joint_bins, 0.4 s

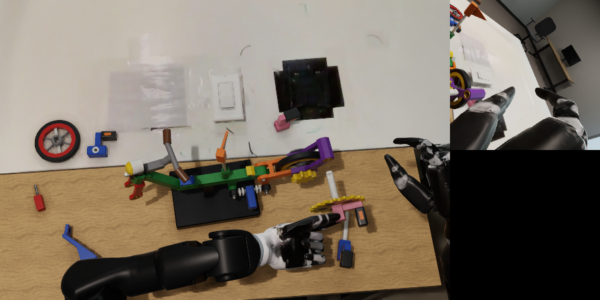R joints -12 -39 -11 -33 -18 10 4, 408 -271 324, 72 67 -15, 50 -35 79, 23, tips 15 89 169, 14 129 188, 6 91 124, -8 97 116, -31 110 118. L joints -57 9 -61 -8 -137 5 54, 348 -205 175, 20 -92 32, 4 -32 -95, 19, tips -12 99 162, -12 143 169, -3 110 116, 11 112 111, 35 114 109. Camera 139 15 1118, 35 -4 -94, -12 -99 0

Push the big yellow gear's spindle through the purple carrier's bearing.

127 133 123 128 125 125 135 76 128 128 128 128 128 128 128 128 128 128 128 128 128 128 128 123 131 122 131 122 125 121 0 128 128 128 128 128 128 128 128 128 128 128 128 128 128 128
